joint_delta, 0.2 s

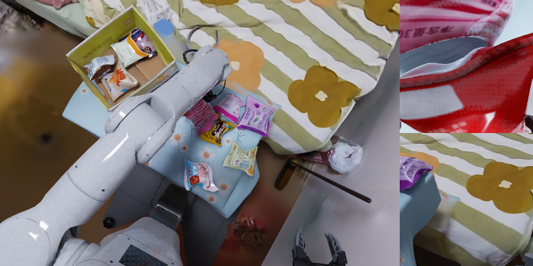R joints -131 -76 151 -123 10 28 72, 250 -403 245, 75 32 -58, 39 -92 -1, 79. L joints 2 -102 95 -38 -83 1 -69, 449 166 76, -30 25 -92, -92 19 35, 78. Camera 314 22 1039, 4 2 -100, 49 -87 0

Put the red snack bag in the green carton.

L525514481510531509511501
